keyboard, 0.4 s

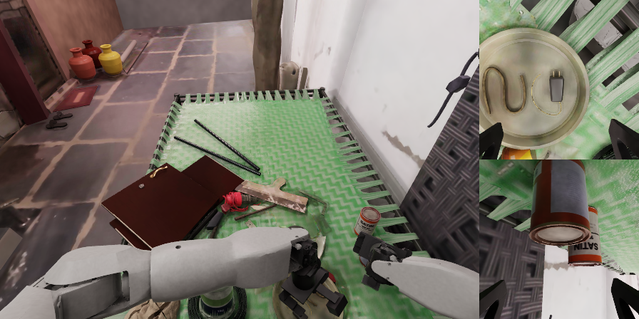R 438 704 360, 48 68 56, -82 10 57, 90. L 179 717 220, 21 96 -20, -72 0 -70, 89. Base. Camera 886, 0 68 74, 100 0 0

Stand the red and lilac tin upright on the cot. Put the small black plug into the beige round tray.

R> d2 r2 L> a1 f1 s2
